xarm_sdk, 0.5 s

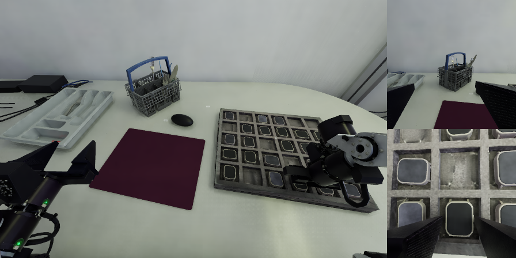R 227 -316 39, 20 -3 -98, -15 -99 0, 46. L 241 296 202, 100 1 -4, 1 -100 2, 88. Camera 32 8 481, 69 1 -73, 1 -100 -1
right.set_servo_cartesian([226.7, -315.8, 39.1, 179.8, -11.7, -8.5])
right.set_gripper_position(442)
left.set_servo_cartesian([241.2, 295.8, 202.1, 155.4, -87.8, 25.0])
left.set_gripper_position(850)

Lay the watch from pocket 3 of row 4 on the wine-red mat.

right.set_servo_cartesian([295.6, -304.1, 74.9, 179.6, -11.9, -6.9])
right.set_gripper_position(429)
